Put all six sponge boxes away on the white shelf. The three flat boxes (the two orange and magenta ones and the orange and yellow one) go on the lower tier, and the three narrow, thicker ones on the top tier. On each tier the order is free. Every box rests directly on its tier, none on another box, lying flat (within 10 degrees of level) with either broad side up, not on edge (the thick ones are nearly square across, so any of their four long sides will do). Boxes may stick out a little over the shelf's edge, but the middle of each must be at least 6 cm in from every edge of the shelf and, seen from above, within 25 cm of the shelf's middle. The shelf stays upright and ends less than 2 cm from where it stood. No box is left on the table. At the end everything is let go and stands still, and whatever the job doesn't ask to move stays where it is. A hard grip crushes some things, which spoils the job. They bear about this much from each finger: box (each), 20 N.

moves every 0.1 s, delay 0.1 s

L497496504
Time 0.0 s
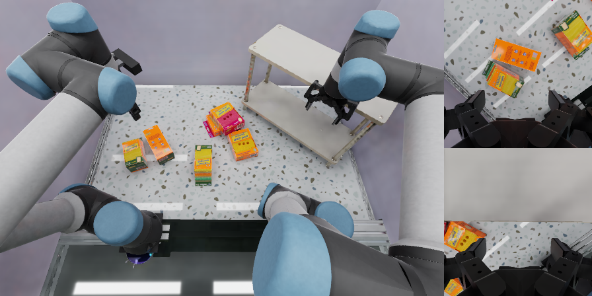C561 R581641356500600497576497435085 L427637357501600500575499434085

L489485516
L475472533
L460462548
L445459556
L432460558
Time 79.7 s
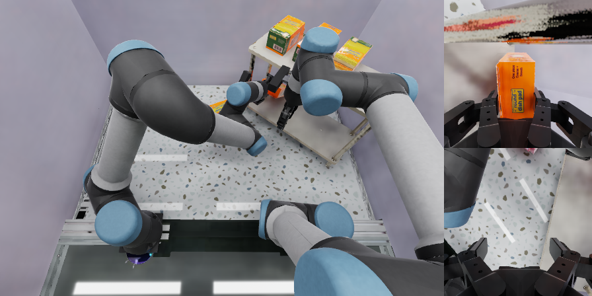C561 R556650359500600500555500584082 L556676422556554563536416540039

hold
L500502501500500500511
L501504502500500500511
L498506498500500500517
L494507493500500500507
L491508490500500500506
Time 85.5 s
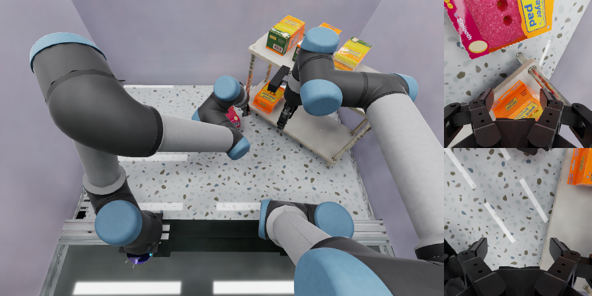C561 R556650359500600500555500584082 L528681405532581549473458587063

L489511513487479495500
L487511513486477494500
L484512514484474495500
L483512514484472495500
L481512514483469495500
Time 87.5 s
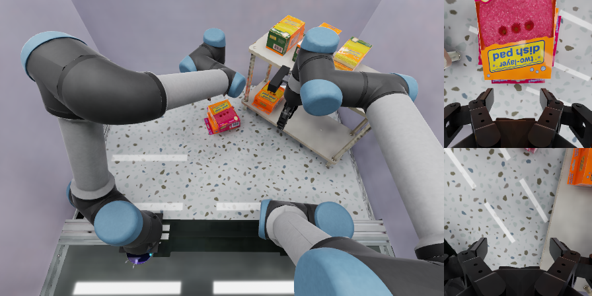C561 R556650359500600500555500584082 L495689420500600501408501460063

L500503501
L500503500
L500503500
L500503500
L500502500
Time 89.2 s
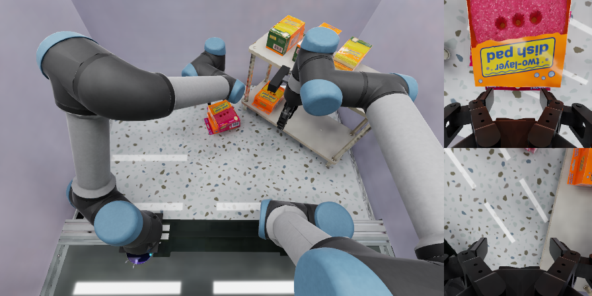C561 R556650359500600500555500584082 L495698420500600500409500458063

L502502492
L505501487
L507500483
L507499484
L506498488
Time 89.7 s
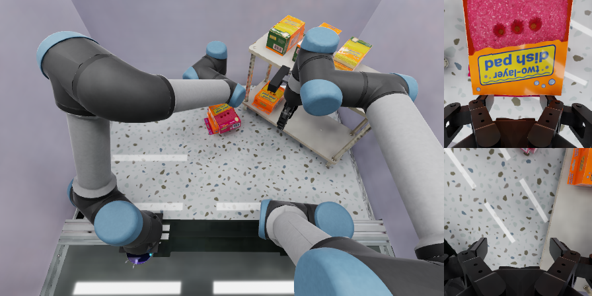C561 R556650359500600500555500584082 L496700416499600499409499458063

L503498493
L502497497
L499492501
L498487505
L497483508
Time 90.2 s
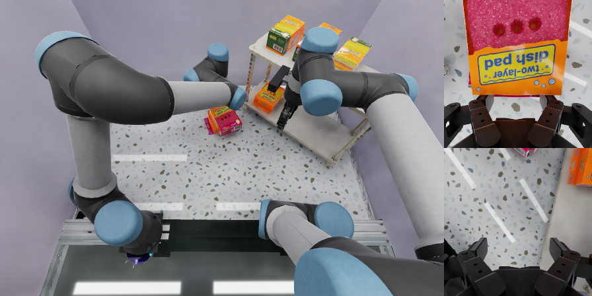C561 R556650359500600500555500584082 L497699414499600499409499458063

L498488506
L499486503501501499509
L500484501501501499509
L500479502501501499509
L500479502
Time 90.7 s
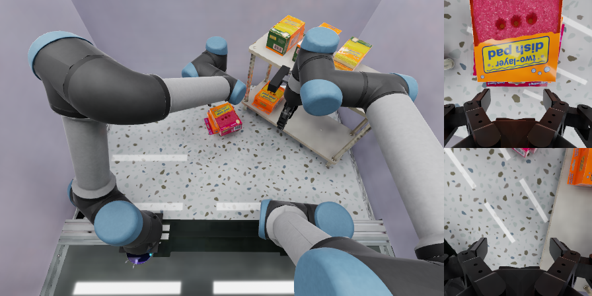C561 R556650359500600500555500584082 L496694416499600500409499459071

L500479502
L500485501
L500491501
L500495501
L500495501
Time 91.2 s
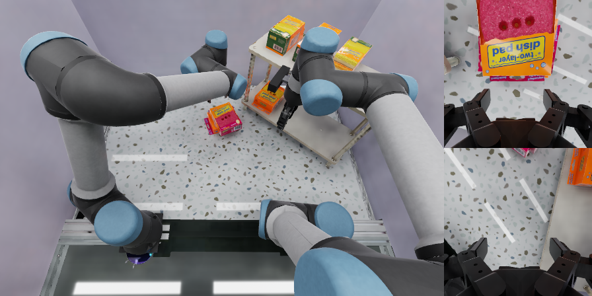C561 R556650359500600500555500584082 L496689417500600500409500459072

L500497500
hold
hold
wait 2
L486500519
L456500553
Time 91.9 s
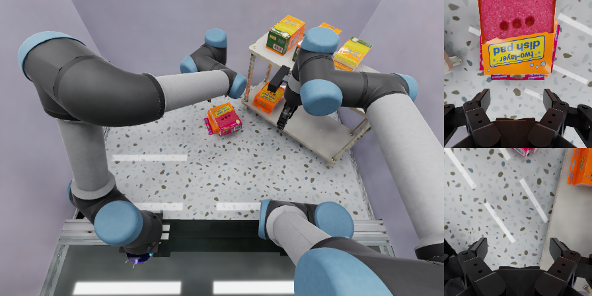C561 R556650359500600500555500584082 L496688417500600500409500459072

L441501566
L459503542
L487503512
L500503500
L500503500
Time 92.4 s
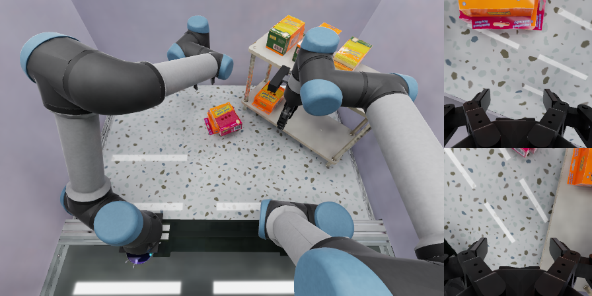C561 R556650359500600500555500584082 L480687434500600501409501459072

L501503500
L501503500
L500503500
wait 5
R500501502501499500500
R499504505502498500500
R497508510504498499500
R494513515505497498500
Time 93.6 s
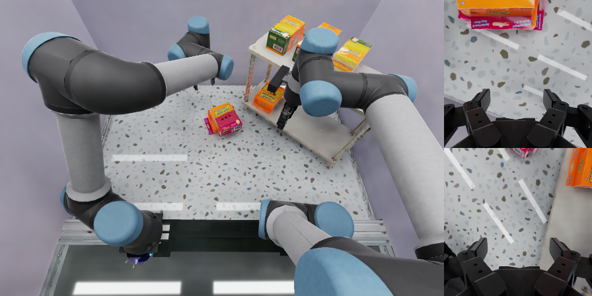C561 R556651361500600502554498584082 L481688434500600500409500459072

R492517519506497498500
R490521522508496498500
R488524524509495498500
R485526524511495498500
R482526524511494498500
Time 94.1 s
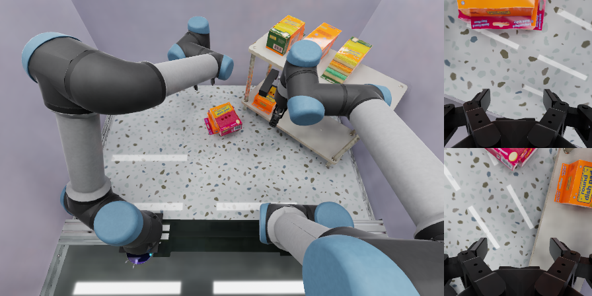C561 R552660370503599514548487587082 L481688434500600500409500459072

R480526521512494498500
R478526519512494498500
R477525515513494498500
R475524512514494499500
R475522508514494500500
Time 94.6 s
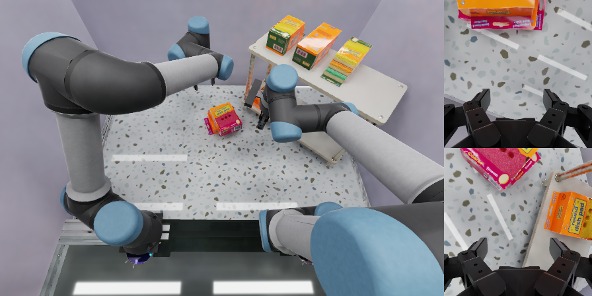C561 R542671379503594533539468587082 L481688434500600500409500459072

R475519504513495500500
R476516500512495500500
R477514497512496501500
R480512494511496501500
R482509493510496501500
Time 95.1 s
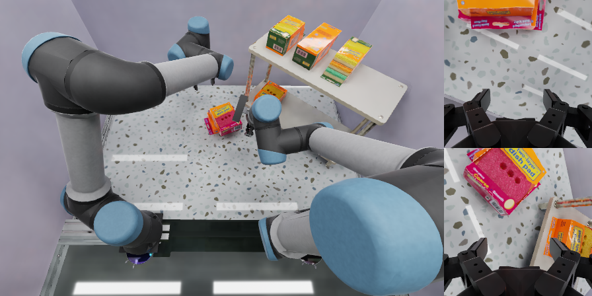C561 R531679380499585552531451581082 L481688434500600500409500459072

R484506492509496501500
R487504491508497502500
R490503492506498501500
R493502493505498501500
R495502496503499501500
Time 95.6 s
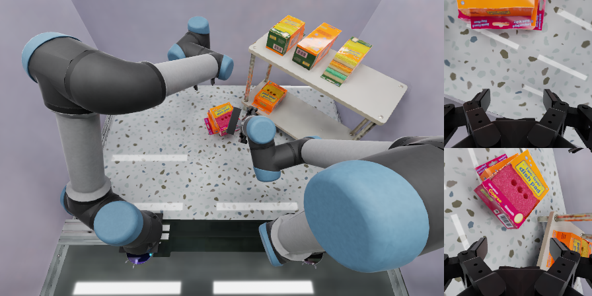C561 R524681377495578562528441576082 L481688434500600500409500459072

R498501498
hold
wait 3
R500501501
R498502503501498500500
R496505506503496500500
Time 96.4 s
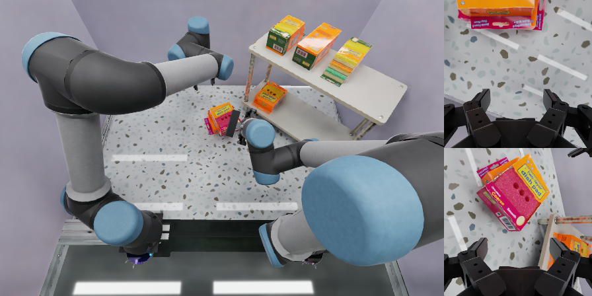C561 R523681376493577564528440575082 L481688434500600500409500459072

R493507510505493499500
R492510512506491499500
R490511513507489498500
R490512513508488498500
R490513512510487497500
